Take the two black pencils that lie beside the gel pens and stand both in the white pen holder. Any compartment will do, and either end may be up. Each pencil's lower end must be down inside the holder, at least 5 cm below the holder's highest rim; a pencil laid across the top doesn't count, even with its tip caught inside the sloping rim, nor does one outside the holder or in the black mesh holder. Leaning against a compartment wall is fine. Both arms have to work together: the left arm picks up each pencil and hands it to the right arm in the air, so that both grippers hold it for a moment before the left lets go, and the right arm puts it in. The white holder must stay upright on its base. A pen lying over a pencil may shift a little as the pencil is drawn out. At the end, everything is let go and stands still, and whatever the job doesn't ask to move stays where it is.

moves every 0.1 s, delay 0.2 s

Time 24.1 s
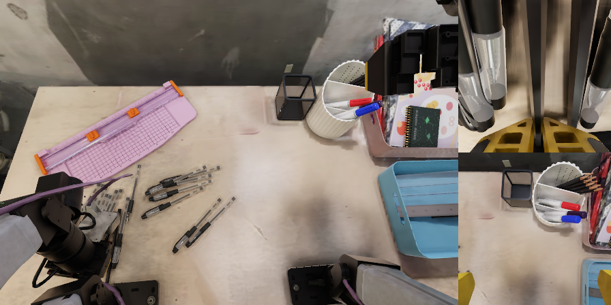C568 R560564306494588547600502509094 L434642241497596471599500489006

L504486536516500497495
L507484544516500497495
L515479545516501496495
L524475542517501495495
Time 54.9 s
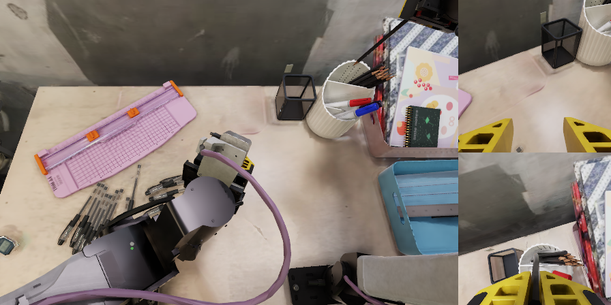C568 R572565340503577564597513479006 L503601293538540584591501458037

R499529506494500501495
R498529505494500501495
R498528504495500501495
R497528505495499501495
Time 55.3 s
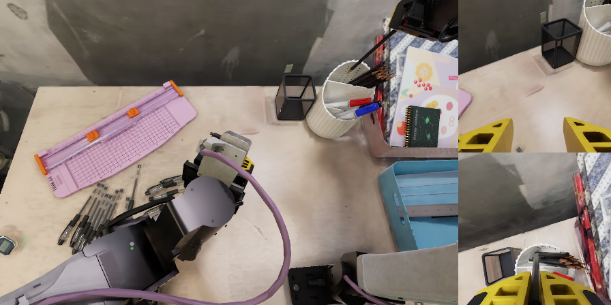C568 R572572342502580560597513479006 L503601293538540584591501458037

R496530505494499502495
R495531505494499502495
R494532504494499502495
R494532503494499501495
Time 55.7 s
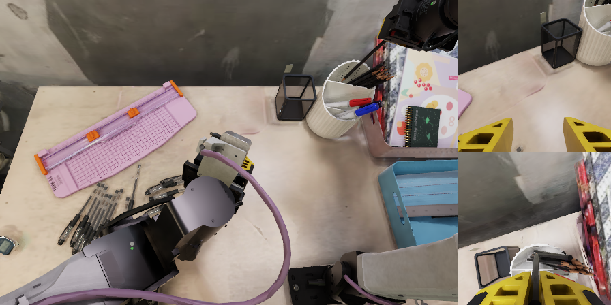C568 R573579344502583556597513478006 L503601293538540584591501458037

R494530503495499501495
R494530504495499501495
R495526502495499501495
R495522501495500501495
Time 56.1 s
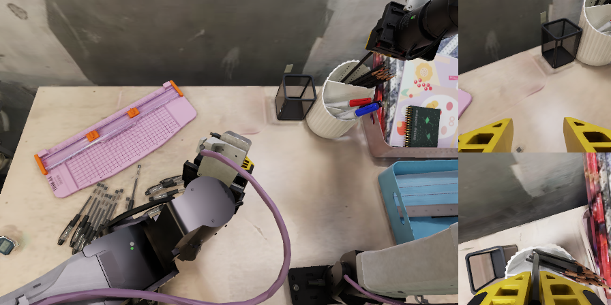C568 R572589346500585552597513479006 L503601293538540584591501458037

R496516498496500501495
R496512497497500501495
R497510496497500501519
R497509496497500501519
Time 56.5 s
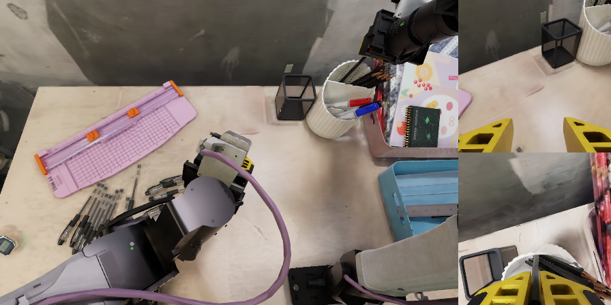C568 R572592347499586551597513479006 L503601293538540584591501458037

R496509496497500501514
R496509495497500501500
R497508496497500501500
R497505497
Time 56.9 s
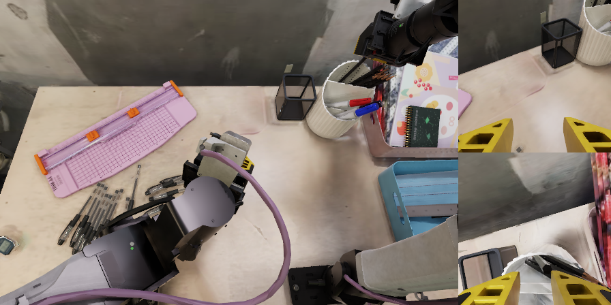C568 R571593347499586550597513479023 L503601293538540584591501458037

R498502499
R499502498
R500494495
R500487492
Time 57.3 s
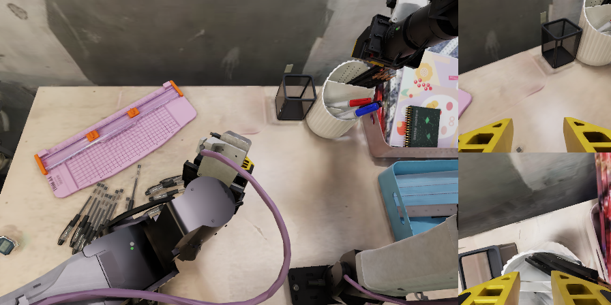C568 R571594346499587549597513479023 L503601293538540584591501458037

R500472484499500500505
R500456479501501500505
R499453472502501499523
R498457466503500499521
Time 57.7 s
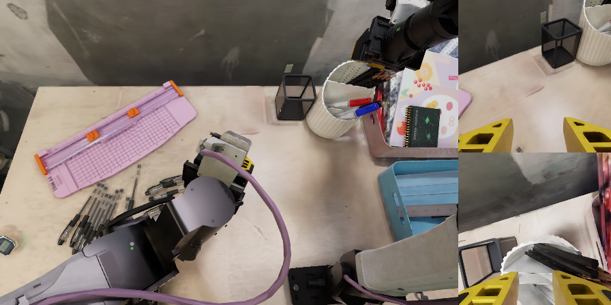C568 R570593344498589546597513479026 L503601293538540584591501458037

R498465465503500499511
R499473469
R499483474
R499489478499501500512
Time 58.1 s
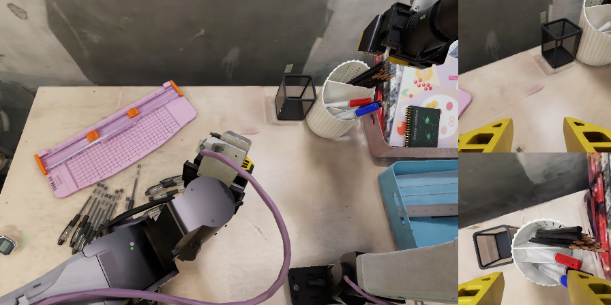C568 R569582337499587549597513479048 L503601293538540584591501458037

R500490481500500500512
R500489483501501500506
R500488483
R500486484
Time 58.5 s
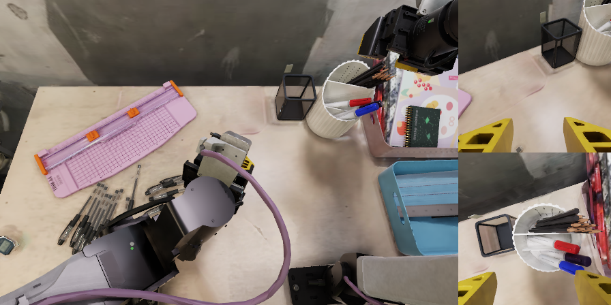C568 R568581332498588547597513479059 L503601293538540584591501458037

R500487484
R501488486
R501490488
R502491491
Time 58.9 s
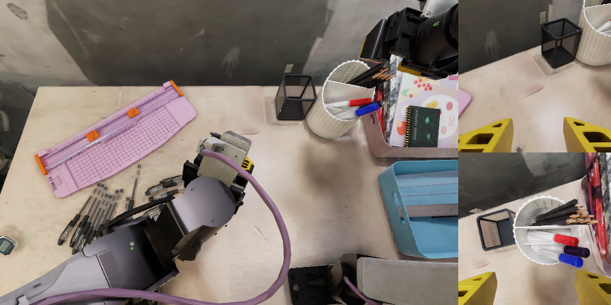C568 R568579329498588547597513479059 L503601293538540584591501458037

R501491492
R501491493
R502491493
R502492494
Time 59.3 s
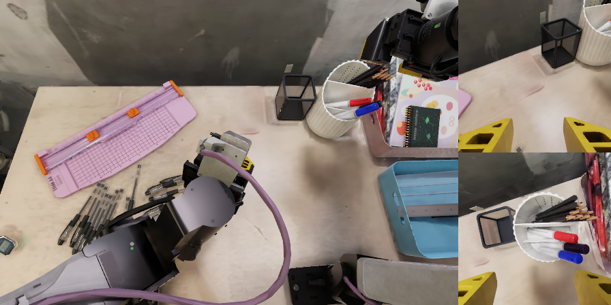C568 R568579328498588547597513479059 L503601293538540584591501458037

R501495496
R501499498
hold
hold
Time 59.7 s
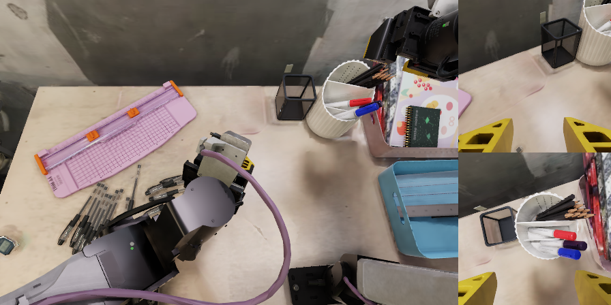C568 R568576326499587549597513479059 L503601293538540584591501458037

hold
hold
hold
hold
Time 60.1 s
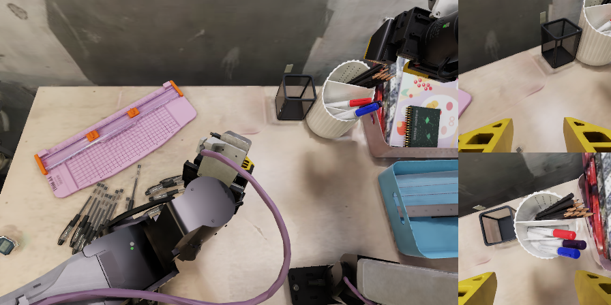C568 R568577326499587549597513479059 L503601293538540584591501458037

hold
hold
hold
hold
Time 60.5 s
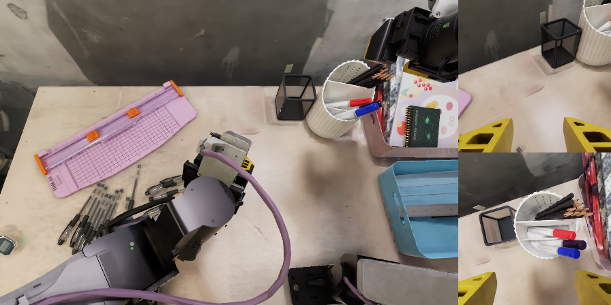C568 R568577326499587549597513479059 L503601293538540584591501458037

hold
hold
hold
hold
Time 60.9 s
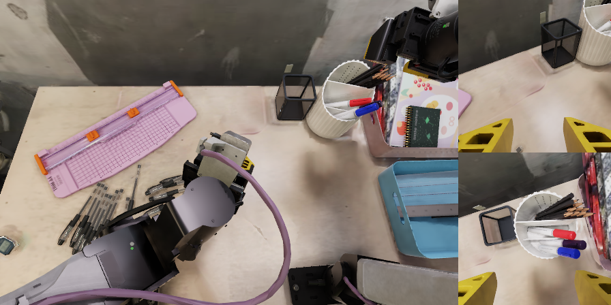C568 R568577326499587549597513479059 L503601293538540584591501458037

done
